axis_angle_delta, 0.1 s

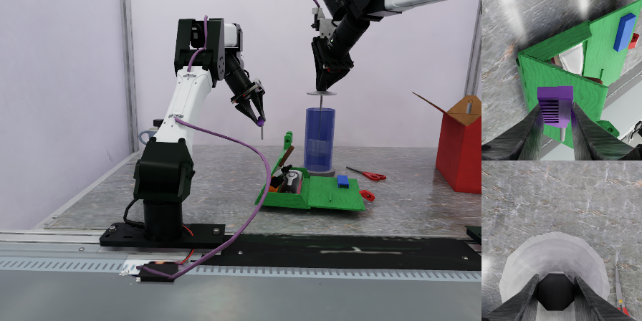R 425 -18 243, 74 29 -60, 37 -93 0, 22. L 406 143 150, -11 -57 -82, -14 -80 58, 17. Camera -551 157 300, 96 4 -26, 4 -100 0

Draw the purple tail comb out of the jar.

right position: -0.2 0.1 -2.9; rotation: -0.31 0.90 0.30 1.5; gripper: 0.0
left position: 0.0 0.0 0.0; gripper: 0.0
